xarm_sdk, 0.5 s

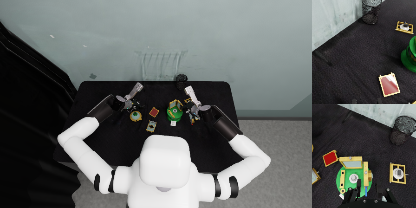R 516 -127 175, 61 39 -69, 53 -85 -1, 29. L 554 167 96, 45 -46 -77, -71 -71 0, 43. Camera -100 23 1249, 50 3 -87, 5 -100 0
right.set_servo_cartesian([516.2, -126.6, 174.9, -179.5, -46.1, 31.9])
right.set_gripper_position(356)
left.set_servo_cartesian([553.6, 166.8, 95.8, 179.8, -39.9, -45.0])
left.set_gripper_position(541)

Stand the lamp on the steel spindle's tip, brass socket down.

right.set_servo_cartesian([518.3, -161.6, 164.6, -178.5, -27.7, 26.6])
right.set_gripper_position(360)
left.set_servo_cartesian([553.6, 166.8, 95.9, 179.8, -39.9, -45.0])
left.set_gripper_position(545)
